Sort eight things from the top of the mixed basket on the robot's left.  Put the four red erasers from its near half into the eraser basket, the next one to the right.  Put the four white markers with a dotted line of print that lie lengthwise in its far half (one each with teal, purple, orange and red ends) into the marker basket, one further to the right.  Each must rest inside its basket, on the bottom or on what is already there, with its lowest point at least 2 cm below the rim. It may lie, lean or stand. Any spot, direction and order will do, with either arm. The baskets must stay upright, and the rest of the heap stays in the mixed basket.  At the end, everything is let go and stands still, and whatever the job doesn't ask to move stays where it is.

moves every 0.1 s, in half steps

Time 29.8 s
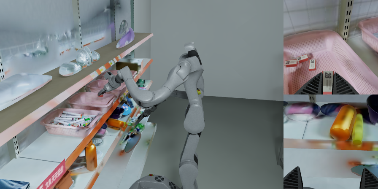C520 R489764776435575511517501599119e619683739 L416672714436562545557498582020e507634604 E500521

L416524559500496498490
L412542542497494496490
L416544537497494494490
L421556534499494494490
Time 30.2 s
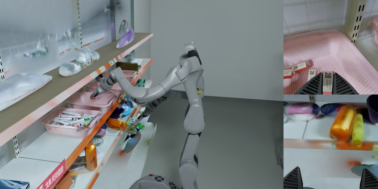C520 R489764776435575511517501599119e619683739 L399683722436565541553499585020e498633617 E500521

L425566533499492494490
L447564529499494496490
L463548528
L477528517
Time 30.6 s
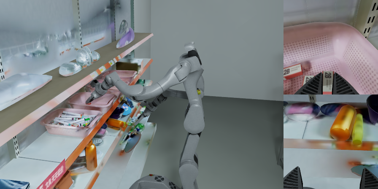C520 R489764776435575511517501599119e619683739 L390695726437567539551498586020e494633627 E500521

L487510509
L493500505500500500517
L496500503500500500517
L496498503500500500512
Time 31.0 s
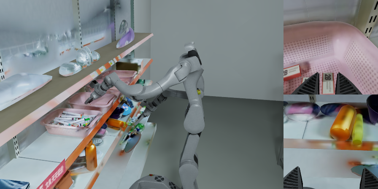C520 R489764776435575511517501599119e619683739 L389696727437567539551497586034e494633628 E500521

hold
hold
hold
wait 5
L517474491
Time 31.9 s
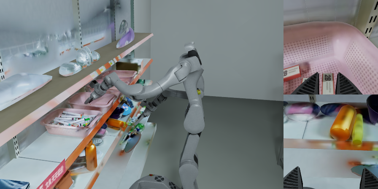C520 R489764776435575511517501599119e619683739 L389695727437567539551498586035e494633627 E500521

L535452481500500502500
L568442472503504504500
L595444465503508506500
L610444458504510507500
